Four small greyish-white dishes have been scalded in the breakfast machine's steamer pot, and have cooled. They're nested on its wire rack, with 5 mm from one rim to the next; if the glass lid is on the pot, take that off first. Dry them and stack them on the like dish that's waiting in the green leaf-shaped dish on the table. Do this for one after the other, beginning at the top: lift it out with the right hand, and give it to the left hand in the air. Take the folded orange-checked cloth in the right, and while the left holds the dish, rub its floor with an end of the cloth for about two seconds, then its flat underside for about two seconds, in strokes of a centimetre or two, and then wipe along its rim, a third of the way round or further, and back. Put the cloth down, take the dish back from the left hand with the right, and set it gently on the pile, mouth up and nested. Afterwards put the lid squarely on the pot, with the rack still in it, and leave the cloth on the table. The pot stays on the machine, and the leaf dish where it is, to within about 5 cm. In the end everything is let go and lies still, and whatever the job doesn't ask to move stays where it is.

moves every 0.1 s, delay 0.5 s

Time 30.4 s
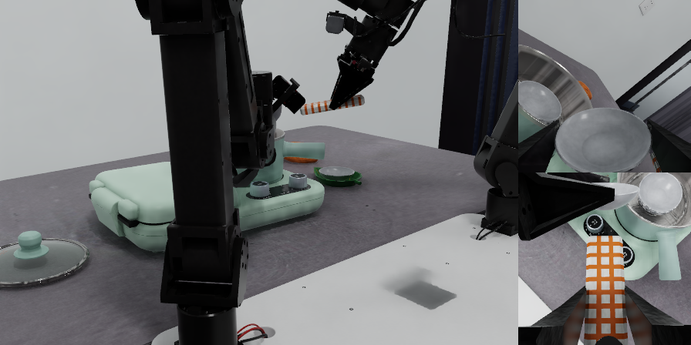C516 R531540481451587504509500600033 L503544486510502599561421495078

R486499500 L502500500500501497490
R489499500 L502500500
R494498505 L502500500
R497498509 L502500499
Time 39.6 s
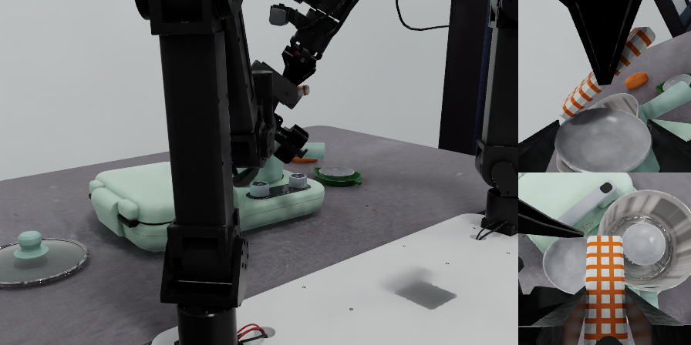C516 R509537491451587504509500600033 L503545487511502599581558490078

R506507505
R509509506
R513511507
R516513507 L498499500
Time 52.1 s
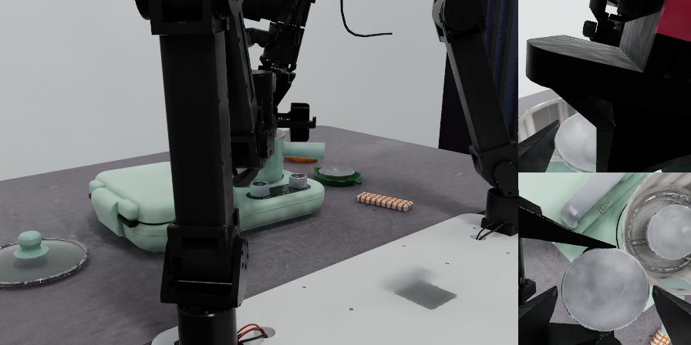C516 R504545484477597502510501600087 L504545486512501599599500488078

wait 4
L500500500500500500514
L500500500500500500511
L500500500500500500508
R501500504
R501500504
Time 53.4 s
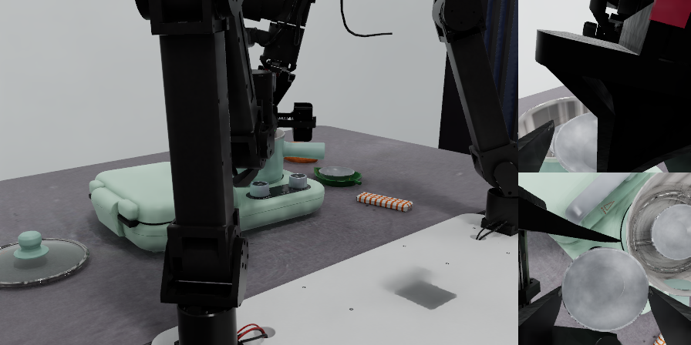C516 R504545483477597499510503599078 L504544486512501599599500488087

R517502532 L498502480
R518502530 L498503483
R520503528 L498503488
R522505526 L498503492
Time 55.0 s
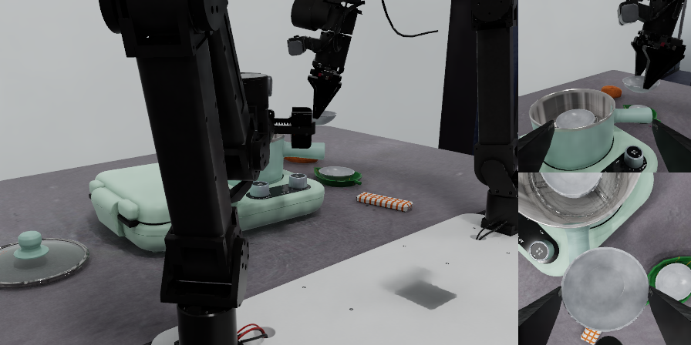C516 R528550516478598501512502599078 L502544473512500599599500488087

R510514515500514502490
R511517515501517502490
R512520515501520501490
R511519516501521501490
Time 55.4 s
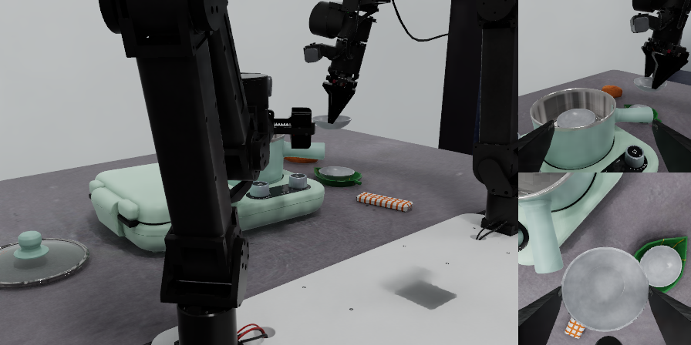C516 R538554525479598503520501598078 L502544473512500599599500488087

R509518515501521501490
R508516513502519501490
R505512510502514501490
R504509509501512501490
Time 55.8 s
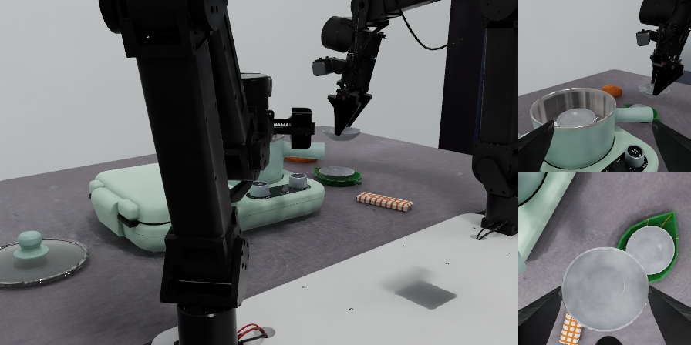C516 R543561531480598507539502592078 L502544473512501599599500488087

R504508508501510501490
R504508507501509501490
R503507506501507501490
R502505505501506500490
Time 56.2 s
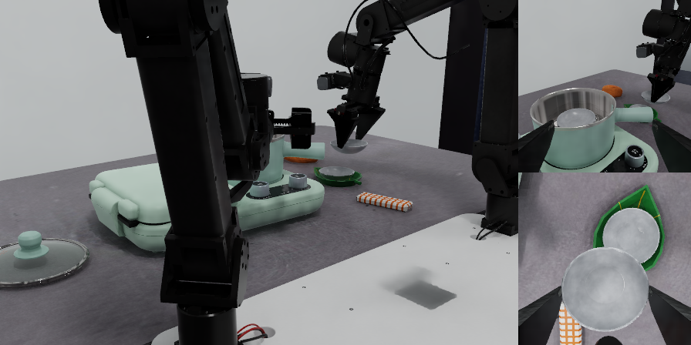C516 R547569535482598513560500580078 L502544473512501599599500488087

R503505505500506500490
R503506505500506500490
R503506505501506500490
R501503503501503500490
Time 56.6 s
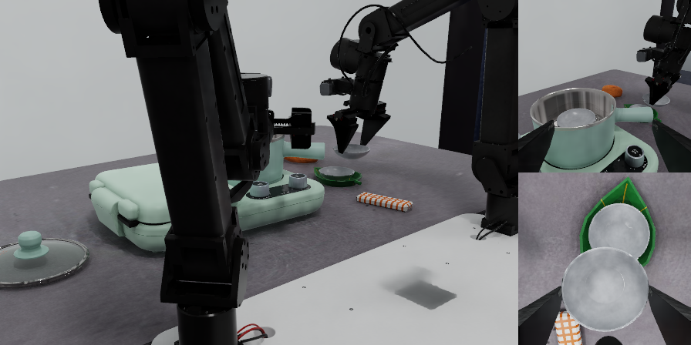C516 R549572537483597515569500572078 L502544473512501599599500488087

R500501502
hold
hold
R494506510
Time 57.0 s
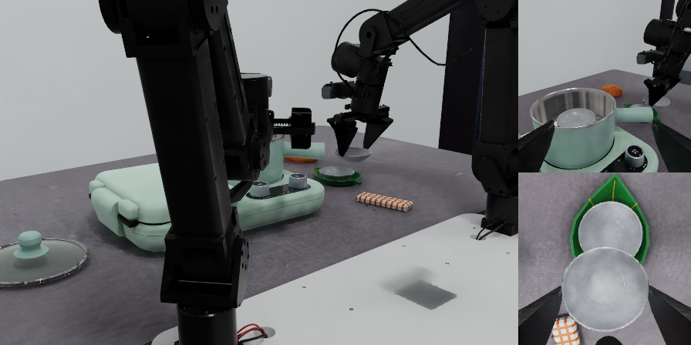C516 R550574538485597517574500567078 L502544473512501599599500488087

R487511519
R489507516
R490506514
R490507515
R491507513
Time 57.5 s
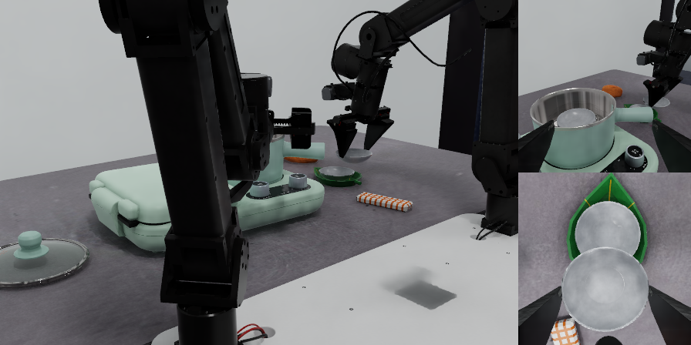C516 R550575539485597517575500566078 L502544473512501599599500488087

R494507509501499501490
R495508507
R495508507
R496506504
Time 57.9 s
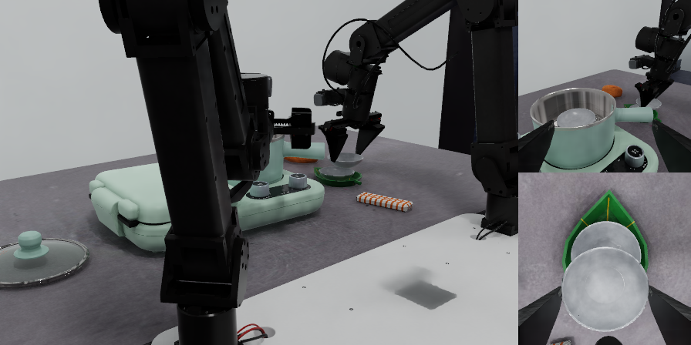C516 R546579544486598517576500565078 L502544473512501599599500488087

R497505503
R498505503
R498507502
R499506501
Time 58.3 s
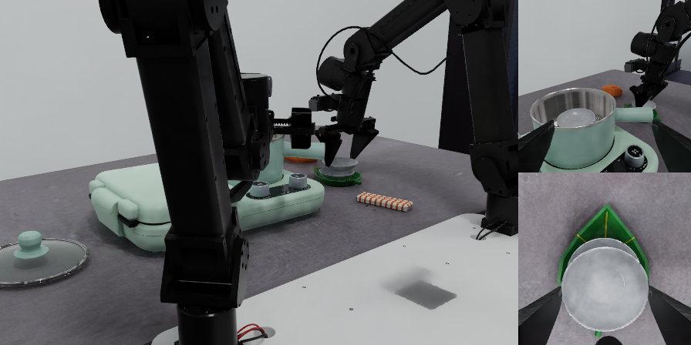C516 R544582547485597517576500565078 L502544473512501599599500488087

R499505500
R499506500
R499505500
R499502500
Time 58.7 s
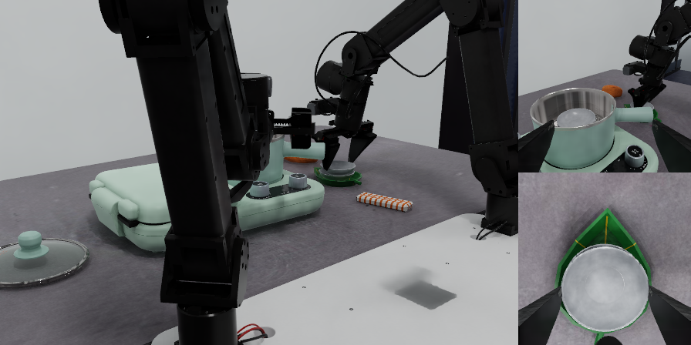C516 R543584548485597518576500565078 L502544473512501599599500488087

hold
hold
hold
hold
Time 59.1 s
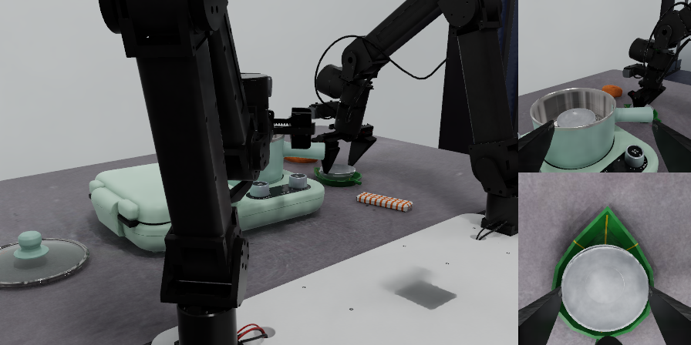C516 R543586548485597518576500565078 L502544473512501599599500488087

R500501500500500501514
R500501500500500500511
R500501500500500500508
hold
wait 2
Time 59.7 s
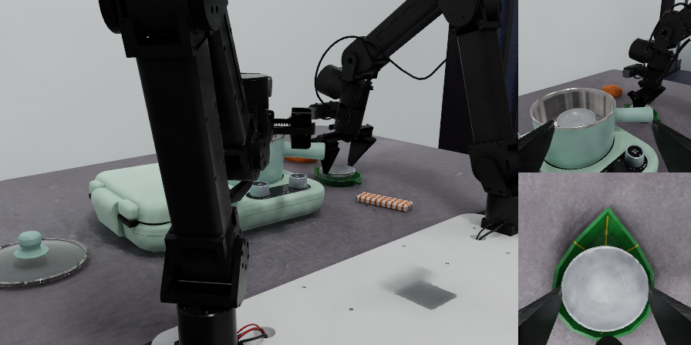C516 R543586549485597518575500566078 L502544473512501599599500488087

R499481500501500501500
R499463501502500502500
R498446502504501503500
R499442500503501503500
R497443495502499502500
R493444490501498502500
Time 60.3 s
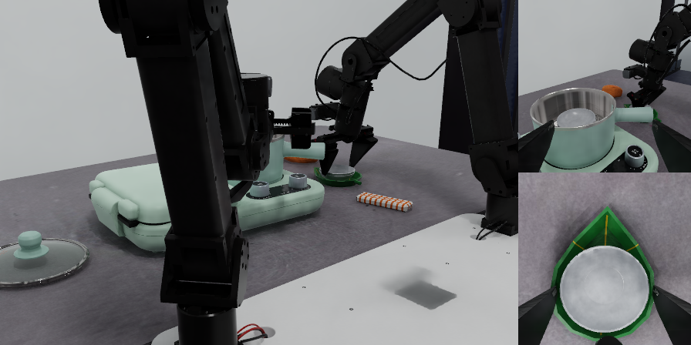C516 R543586549485597518575500566087 L502544473512501599599500488087

R485462481500494500500
R480478474499492499500
R477487472498491498500
R486492483498495498500
